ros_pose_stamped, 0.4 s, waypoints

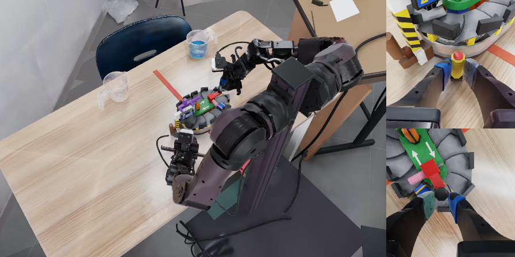R 317 -85 122, 29 42 -86, 84 -54 2, 14. L 263 91 34, 62 -70 -34, -75 -67 0, 14. Camera -261 462 1105, 43 -31 -85, -59 -81 0
right_pose: {position: {x: 0.3173, y: -0.0847, z: 0.1217}, orientation: {x: -0.846, y: -0.462, z: -0.236, w: 0.120}}
right_gripper: {position: 0.0145}
left_pose: {position: {x: 0.2630, y: 0.0907, z: 0.0342}, orientation: {x: 0.748, y: -0.335, z: 0.523, w: 0.235}}
left_gripper: {position: 0.0140}

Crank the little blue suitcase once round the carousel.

right_pose: {position: {x: 0.3038, y: -0.0807, z: 0.1207}, orientation: {x: -0.845, y: -0.467, z: -0.231, w: 0.122}}
right_gripper: {position: 0.0000}
left_gripper: {position: 0.0000}
